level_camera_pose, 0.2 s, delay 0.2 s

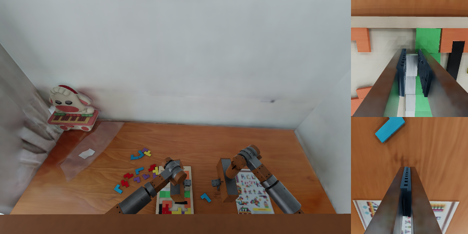R 210 829 267, -3 100 1, 0 -1 100, 0. L 31 859 277, 22 98 0, 0 0 -100, 13. Base. Camera 885, 0 75 66, 100 0 0
R553707317497600501500499600000 L508715319522598500500500400013 B500500500

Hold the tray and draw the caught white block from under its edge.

L508715319522598500500500400028
